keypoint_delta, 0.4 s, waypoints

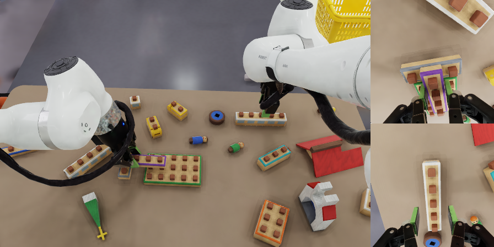R 244 705 626, 0 100 0, -4 0 -100, 52. L -140 719 449, 29 96 -2, 7 0 100, 31. Camera 778, 0 78 62, 100 0 0

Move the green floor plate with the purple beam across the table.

R500500500500500504500500495 L501506500499500470503500532
